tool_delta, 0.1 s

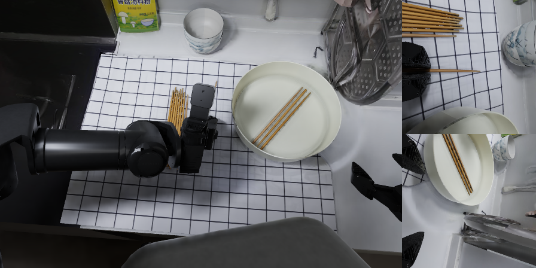R 387 643 204, -15 57 81, 98 -2 20, 92. L 16 757 357, 16 74 65, 97 0 -24, 9. Camera 771, 0 93 38, 100 0 0

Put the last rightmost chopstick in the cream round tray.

L504500494500499500491
